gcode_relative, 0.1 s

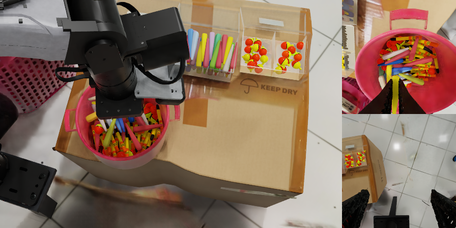R 273 -362 299, 45 -2 -89, -4 -100 1, 94. L 159 103 103, 11 2 -99, -92 -37 -11, 10. Camera -92 -57 720, 38 12 -92, 30 -95 0

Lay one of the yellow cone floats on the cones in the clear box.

T2 G91 G1 X0.0 Y0.0 Z0.0 A-0.2 B0.0 C-0.1 S6.7
